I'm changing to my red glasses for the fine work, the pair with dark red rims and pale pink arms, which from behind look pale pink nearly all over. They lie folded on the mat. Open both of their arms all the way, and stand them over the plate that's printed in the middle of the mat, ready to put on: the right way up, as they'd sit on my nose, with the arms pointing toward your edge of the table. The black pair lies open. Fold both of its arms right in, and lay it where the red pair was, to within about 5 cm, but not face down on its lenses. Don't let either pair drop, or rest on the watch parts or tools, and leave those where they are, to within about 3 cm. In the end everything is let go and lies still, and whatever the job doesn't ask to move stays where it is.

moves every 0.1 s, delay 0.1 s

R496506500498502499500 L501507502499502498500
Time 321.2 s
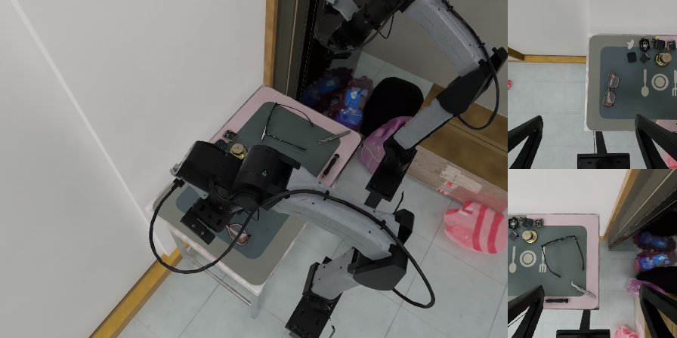C560 R555671438458587527557501582098 L478674324463589526557500582098

R492512500497504499500 L503514504498503497500
R485525499493508498500 L505527507496506493494
R478533499491512497500 L507534510495509492494
R479532499491513497500 L505532511495510493493
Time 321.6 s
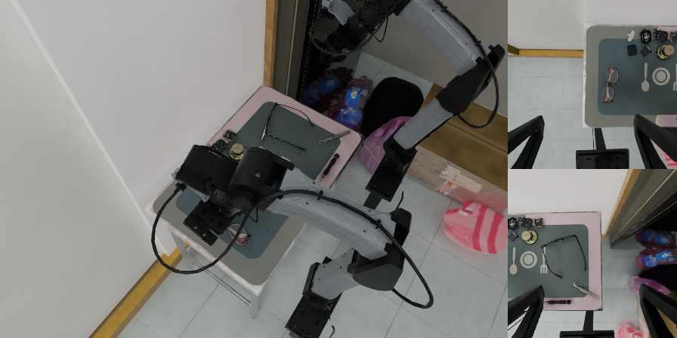C560 R552676438460588525559504581098 L480680325469592524558498581094

R479533500490515496500 L505534511495511493488
R479533500490516497500 L506536512495512493489
R477536499490517497500 L507539512495512492495
R477537498490517496500 L508540513495513491491
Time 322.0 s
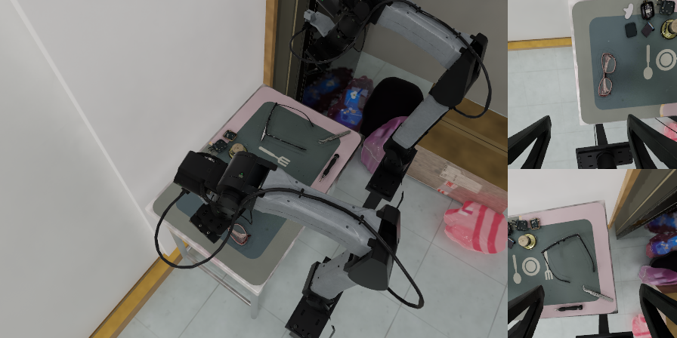C560 R545687438467592520568509572098 L482692328481596521566497575081

R476537498490517496500 L508540513495513491494
R476537499490517496500 L508540514495513491500
R476538498489517496500 L508540513495512491491
R477538497490517496500 L508539513495512491494
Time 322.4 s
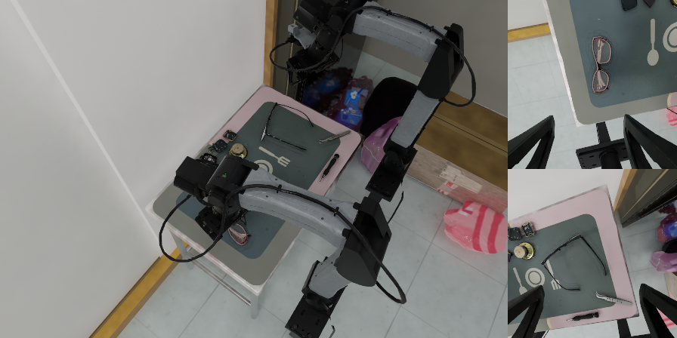C560 R536701438475596513580513559098 L485708331496599514574493567070

R477536497490516497500 L508537512496511491495
R480535497491514497500 L507535511497510493495
R482533497493511498500 L506532509498508495500
R485529496494509499500 L506527508499506496500
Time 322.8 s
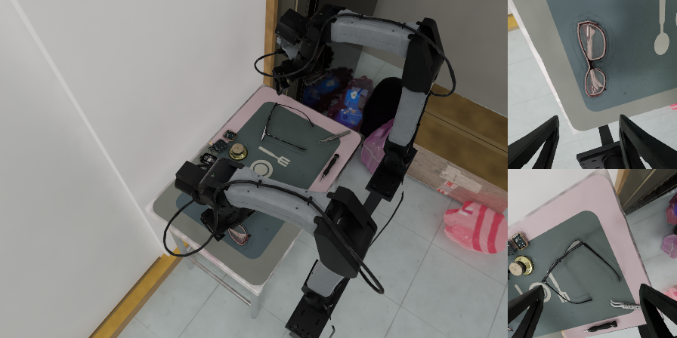C560 R530712438480598508588514546098 L487720334506599509579490561063

R490520494496506499500 L504518506500505498500
R492517495497504500500 L503515506501503499500
R493516496 L502513506501503500500
R494517496 L503513505
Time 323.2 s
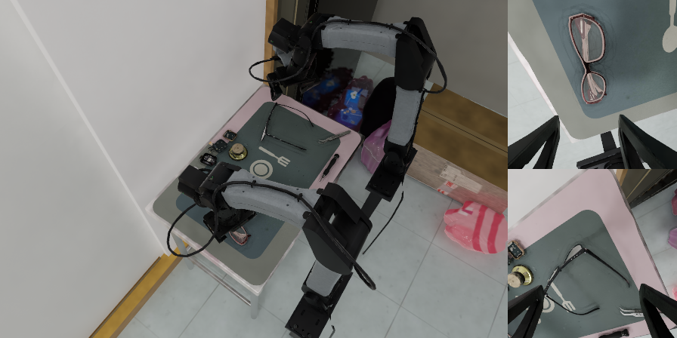C560 R528717438481598507590515542098 L488725334507599508580489559063

R496516496 L503512505
R495514496 L502511504
R496510496 L502508504
R496511496 L502508504
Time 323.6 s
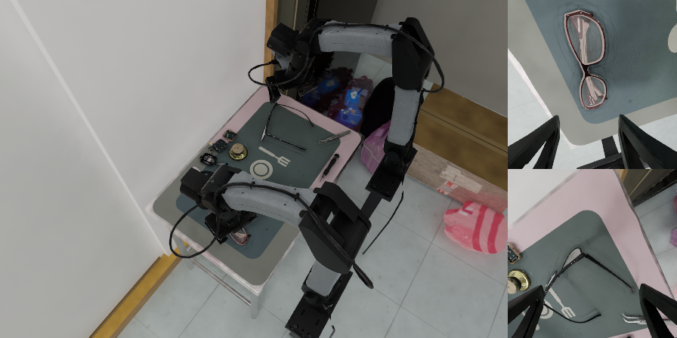C560 R527721438481598507590515541098 L489728335507599508580489558063

R495511496 L501508505
R495513496 L501509505
R496511495 L502507504
R497508495 L502505503
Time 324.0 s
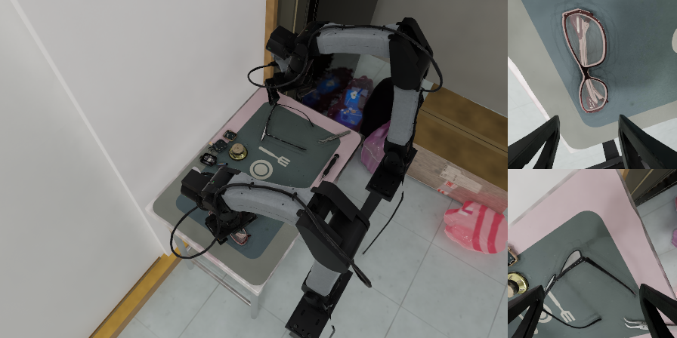C560 R527723439481598507590515541098 L489730335507599508581489558063

R497505495 L501503504
R496504496 L501502504
R496504496 L501502504
R496504496 L501502504
R496504496 L501502504
R496504496 L501502504
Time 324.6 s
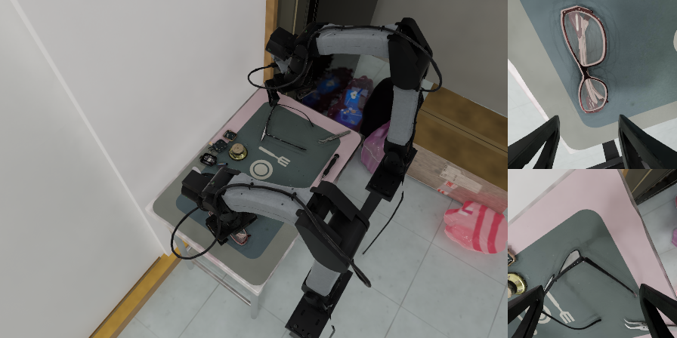C560 R526724438481598507590515541098 L489731335507599508581489558063

R497503496 L501502503
R499502498 L501501502
hold
hold
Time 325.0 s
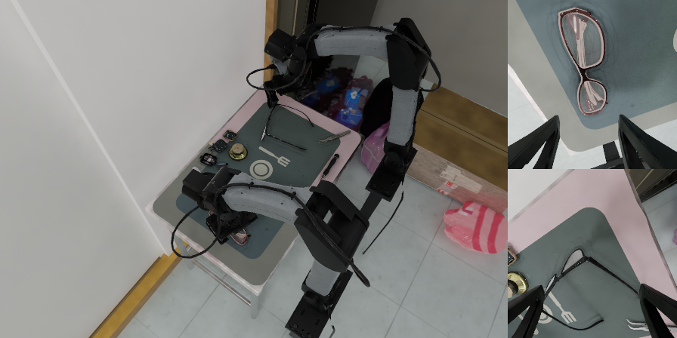C560 R526725438481598506590515541098 L489731336507599508581489557063

hold
R498505499 L501505503
R496509498499499501500 L502510504
R494515498 L504517503
R495518497499498500500 L504519502500500499500
R496517497 L504518502
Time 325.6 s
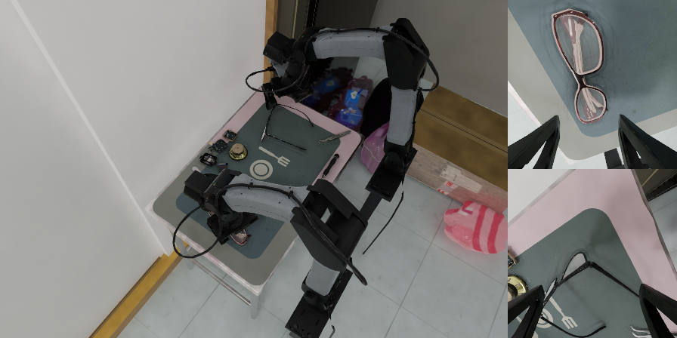C560 R524728438479598506590516541098 L489735337507599509582489556063

R498512498 L503512501
R498509499 L502509501
R498509500 L501508501
R498509499 L501509501
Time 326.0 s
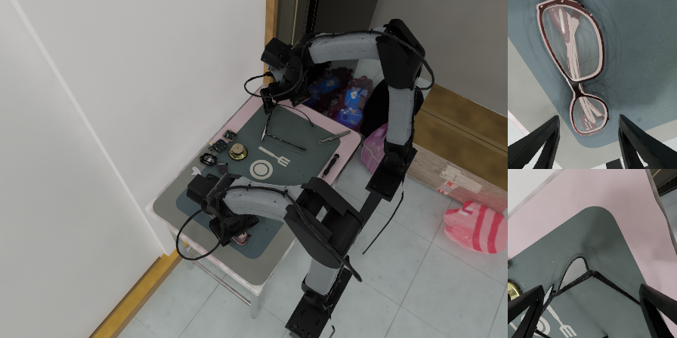C560 R523733437479598505589517542098 L490740337507599509582489556063

R499510499 L502509501
R499508499 L502507501
R499508500 L501506501
R498507500 L501506501
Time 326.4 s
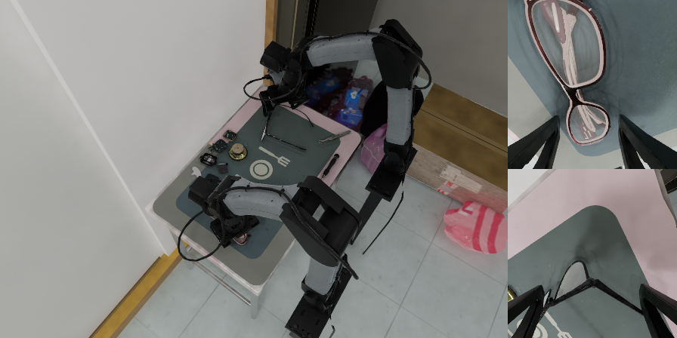C560 R522735437480598505589517542098 L490742337507599509582489556063

R499505499 L501504500
R500503499 L501502500
hold
hold
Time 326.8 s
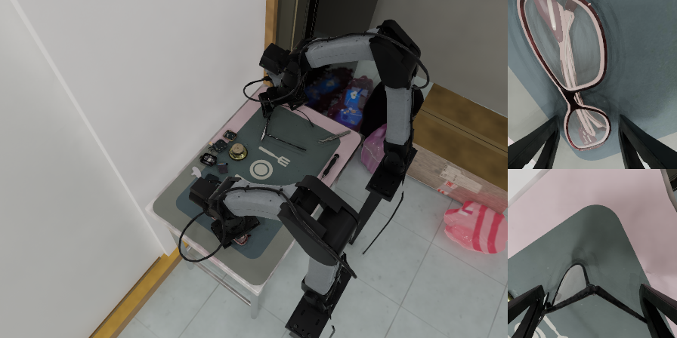C560 R522737437480598505589516542098 L491744337508599509582489556063

hold
R500501500500499500494 L500500501500499499494
R500501500500499500494 L500500501500500500494
R500501500500499500493 L499500501500500500490
R500500499500499500495 L499499501500500500493
hold
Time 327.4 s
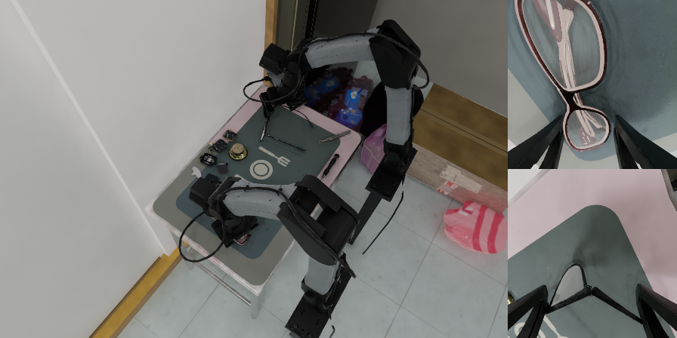C560 R522737437480598505589517542088 L491744337508599508582489556051

hold
hold
hold
R500500498499504500494 L499499500501500500494
R500500497498508501494 L499499501501500500494
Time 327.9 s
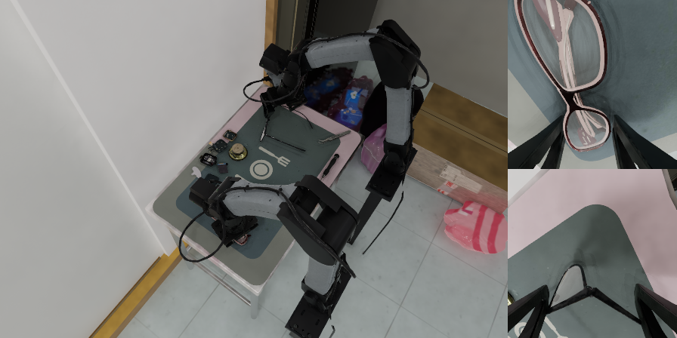C560 R522737437480598505589517542087 L491744337508599508582489556050

R500500495497514501488 L499499500500500500488
R499499494496520501488 L499499500500500500488
R497497493496523502488 L498499500500500500488
R497496494495526502489 L498499500500500500488
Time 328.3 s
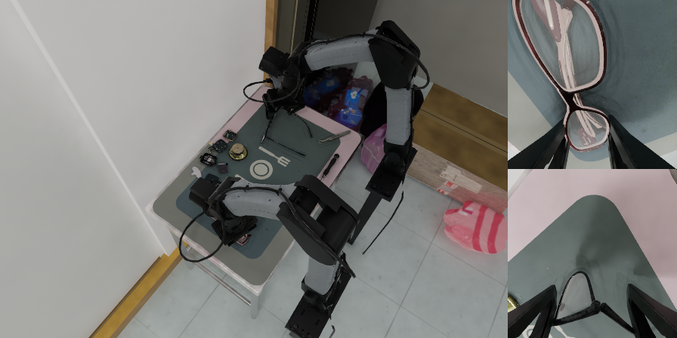C560 R522738435480598504593518531070 L491744338508599509582488556040

R497495495495526502488 L498496500500500500494
R496494497496525502489 L498493500500500500494
R495494497496524502488 L498482500500500501494
R495493498497522502489 L497471501501500501504
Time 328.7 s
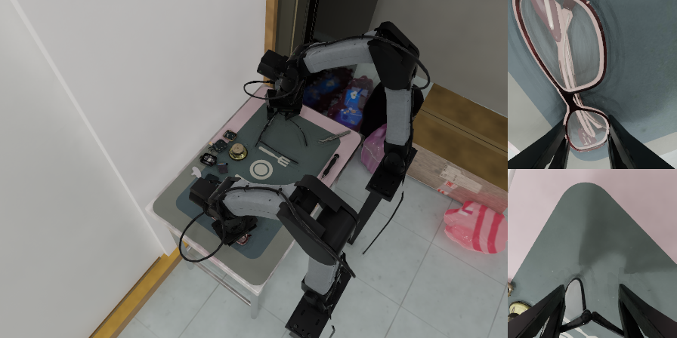C560 R521738433480598504598519508053 L492744337510599508582488556040

R496493501498517502494 L493473503502500503500
R496493502499515502490 L489470506504500506500
R496493503499513502491 L491469505503500505500
R495493503499512502495 L492469504503500505500
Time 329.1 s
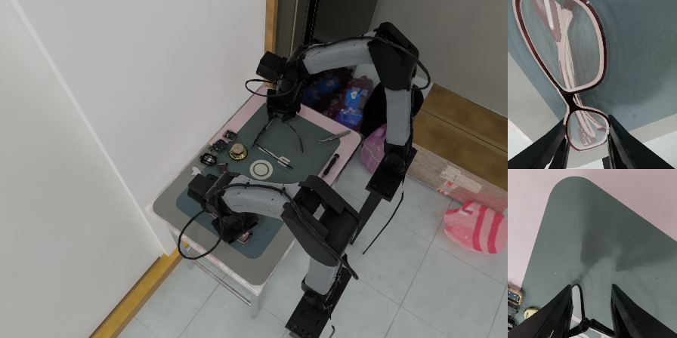C560 R520738432480598503598520492038 L492739337512599506582487556040

R495493503500511501500 L491471505504500505500
R494493503500510502500 L493474504503500505500
R494492503500507502500 L493478503503500505500
R495493504500508501494 L493479503503500505500
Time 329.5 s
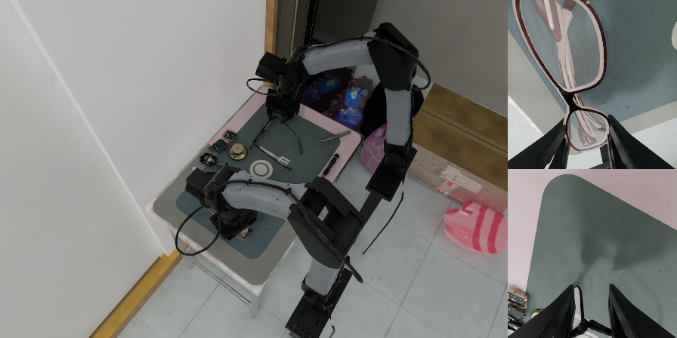C560 R520738431480598503597520483036 L492734337512599506582487556040

R494492505500509501494 L494479503503500505500
R493492504500510502494 L493478503503500505500
R492491505500511502500 L493477503503500505500
R493491505500509502500 L493480503503500505500
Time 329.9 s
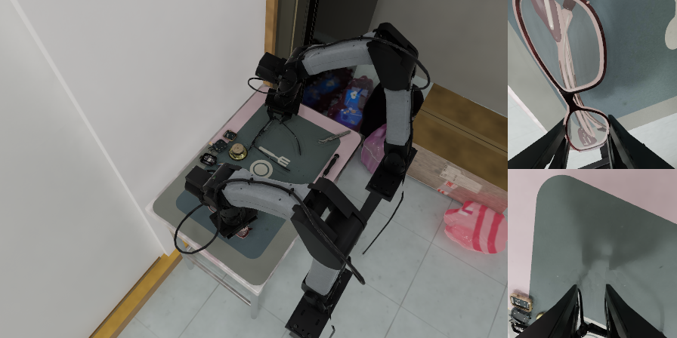C560 R520738431480598503595520476028 L492731337512599506582487556040

R493491505501506502491 L494483503503500505500
R493491505501504501494 L495485502503500504500
R493491505502503501495 L495486502503500504500
R493491506502502502500 L494486503503500504500
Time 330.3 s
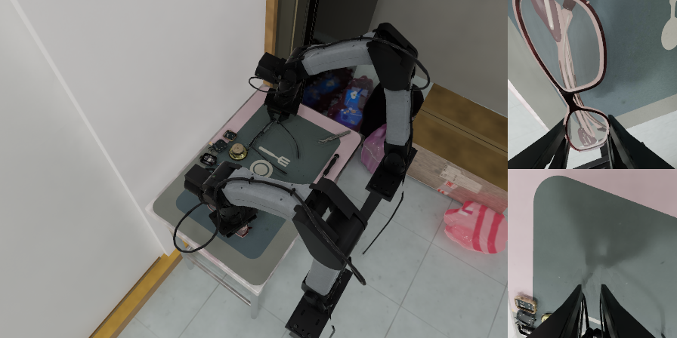C560 R519738431480598503594520471020 L492730337512599507582487556040

R494491506502502502500 L494486503503500504500
R495492506 L494486503503500505500
R495492506 L495487502503500504500
R495492506 L495487502502500504500
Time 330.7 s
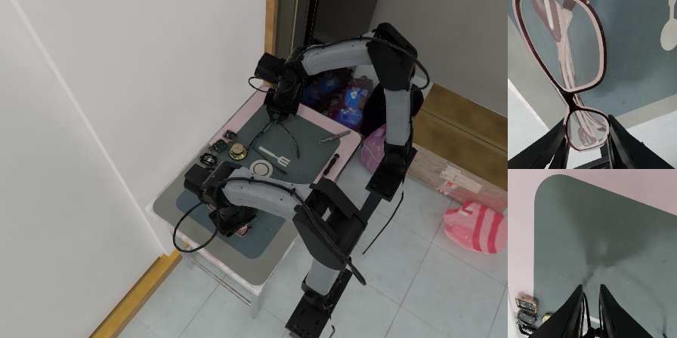C560 R519738431480598503594520471018 L491730337511599507582487556040

R495492506 L495487502502500504500
R495492506 L495487502503500504500
R496492505 L495487502503500504500
R498495504 L495487502502500504500
R500497503 L495487502502500504500
R500498503 L495487502503500504500
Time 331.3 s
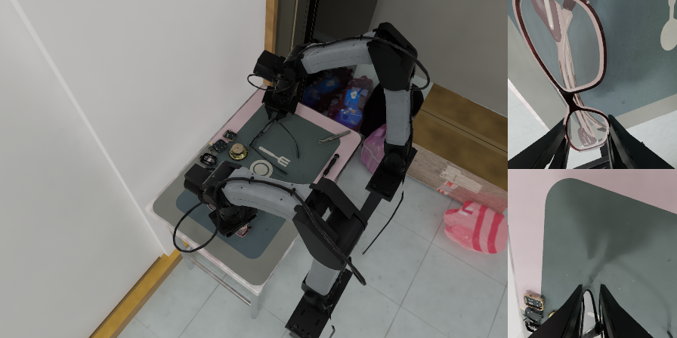C560 R518737431479598504593522470018 L491730337511599507582487556040

R500498503 L495487502503500504500
R500498503 L495487502503500504500
R500498503 L495487502502500504500
R500498503 L495487502502500504500
R500498502 L495487502503500504500
R500499502 L494487502503500504500
L495487502503500504500
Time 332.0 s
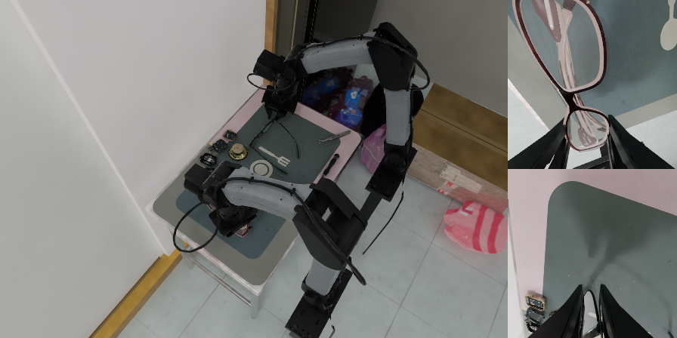C560 R518736432479598505593522470018 L492730337512599507582487556040

L495487502502500504500
L495487502502500504500
L494487502503500504500
R502497501 L494487505505502505500
R502495502 L493486507506503506500
R503488504 L493485512511507508500
R503481505 L492484518515512510500
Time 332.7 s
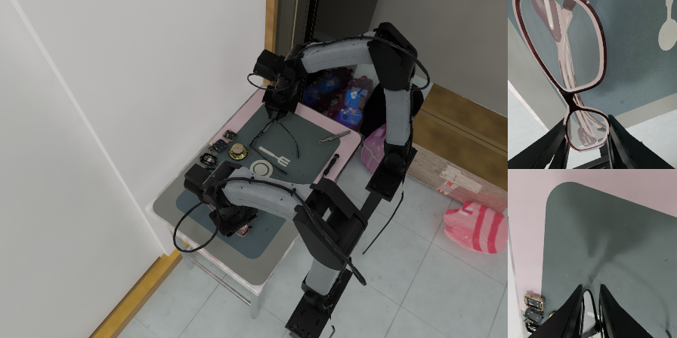C560 R518736432480598505593521470018 L491729338511599508582486556040

R503473504 L494485521518516511500
R503467504501500503500 L499488521518518510500
R503462504502499504500 L501490521518520509500
R502459503503497505500 L501489521518520510500
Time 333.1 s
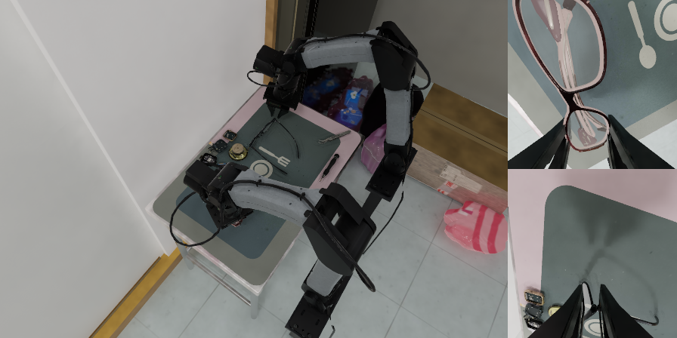C560 R520730431484599503594516469018 L488727346502596527591487540040

R501463500503493506500 L502489521518521511500
R501468496503489505500 L503489520518521512500
R502473492502485505506 L503489520517521512500
R501475488502482505506 L503489519517521512500
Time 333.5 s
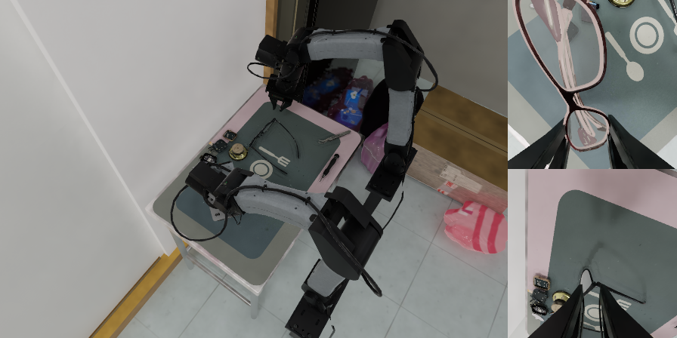C560 R521724431483598503595517475019 L487726352498591542597491523040

R501476486502479505507 L503488519517521513500
R500476484501478506500 L504488519517521514500
R499476482501477506505 L504486518517520515500
R498476480501477506500 L505486517516520515500
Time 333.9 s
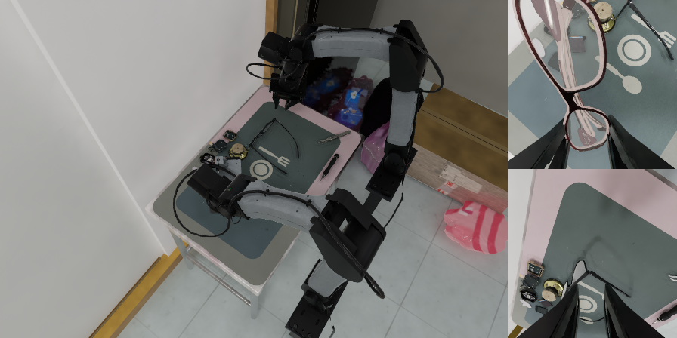C560 R523720428482598500598518493029 L486725360497581559600503502040

R498475480501476506505 L506486516516520516500
R499475480501476506500 L506486516516520516500
R499476480501476506505 L507486516516520516500
R499476480501477506500 L507485516516520517500
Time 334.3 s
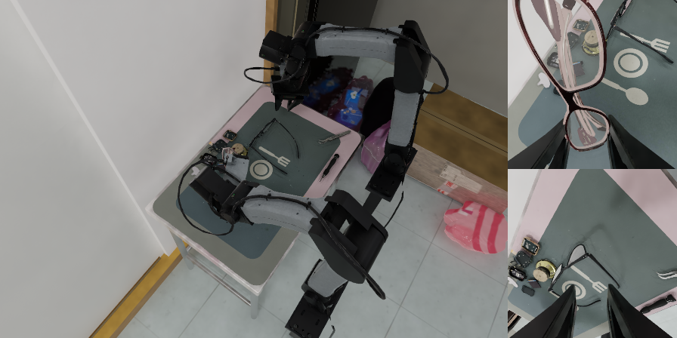C560 R523716424483598497598518510034 L486723365497572570598517488040

R499476480501477506505 L508486515515519517500
R499476480500477506500 L509487514514519517500
R499477480500477507505 L509489513514519517500
R499477480500477507500 L510490514514519518500
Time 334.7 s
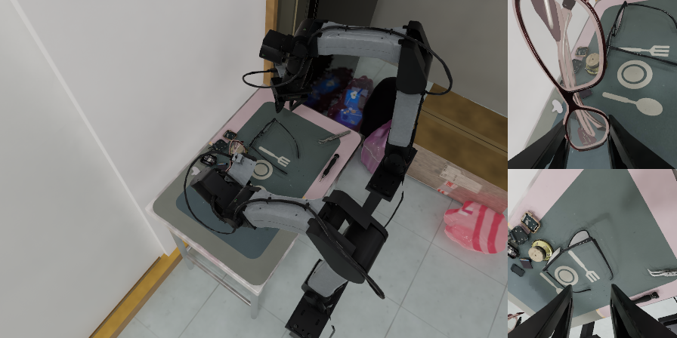C560 R524712419483598494594518529040 L486720370497559581590537476040

R499478479500478506500 L511493513513518517500
R497478480500479506500 L512494512512518516500
R496480480500480506500 L512494512512518517500
R495482481500481506500 L512494511512518517500
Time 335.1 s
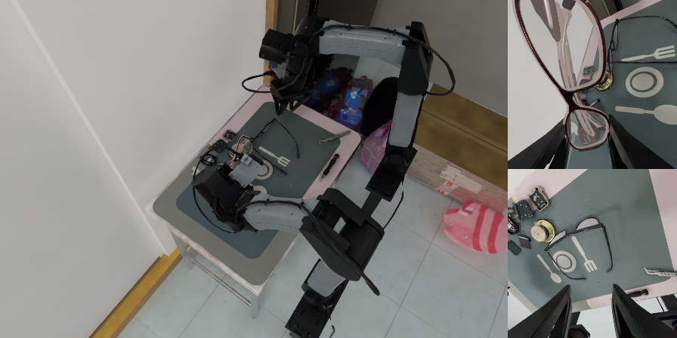C560 R524709415484598491587518546042 L487717375501546589577557470040

R495483481500481506500 L513495510512517518500
R495484481499482505500 L513495510512517518500
R495485480499482504500 L513495509512516518500
R495487480499482504500 L513495508512516518500
